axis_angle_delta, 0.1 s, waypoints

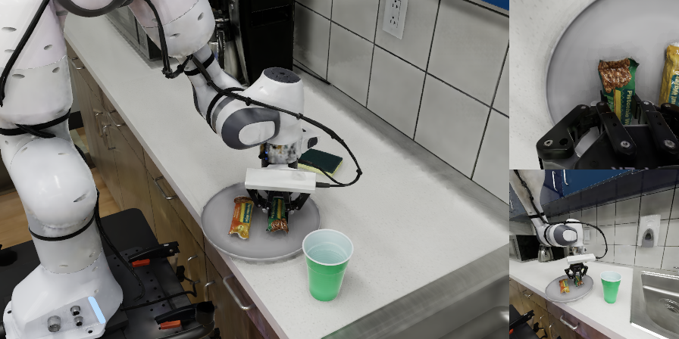R 431 -12 21, 0 0 -100, -84 55 0, 33. Camera -30 -799 818, 37 72 -59, 89 -46 -1

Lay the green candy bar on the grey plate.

position: 0.0 -0.1 0.0; rotation: 0.43 0.76 -0.49 0.3; gripper: 0.0
